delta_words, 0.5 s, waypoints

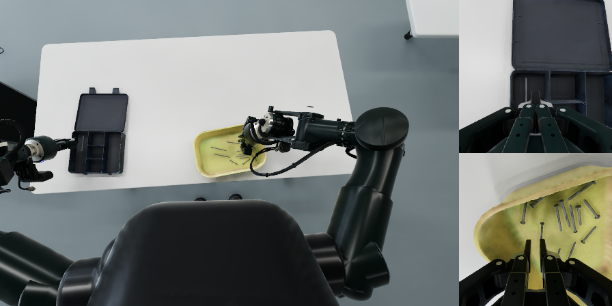R 44 884 194, -29 95 6, -15 1 -99, 13. L -547 867 183, 13 92 37, 99 -14 0, 0. Camera 935, 0 99 16, 100 0 0

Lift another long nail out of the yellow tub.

R left 10 down 35 near 9 tipaway 0 close 3 L near 1 tipaway 0
